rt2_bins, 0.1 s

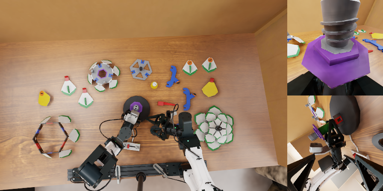R 246 -79 125, 24 87 -43, -59 -22 -78, 96. L 340 -5 63, 86 -43 -28, -44 -90 2, 34. Camera 271 -28 1115, 12 -2 -99, -4 -100 1

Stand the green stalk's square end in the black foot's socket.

0 128 128 128 128 128 128 1 128 127 128 128 128 127 179
